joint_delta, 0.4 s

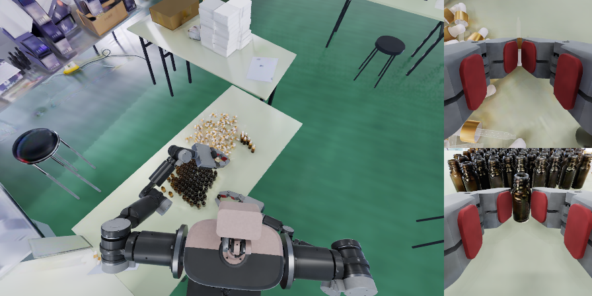R joints -107 79 -154 93 -50 -6 -139, 342 78 25, 43 84 -32, 89 -46 -2, 23. L joints -130 -100 121 -56 -40 58 43, 589 47 17, 30 -64 -70, -93 -37 -6, 14. Camera -89 38 1300, 51 3 -86, 8 -100 1

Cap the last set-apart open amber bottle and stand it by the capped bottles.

R500500500500500500500499 L497499500499501502497519
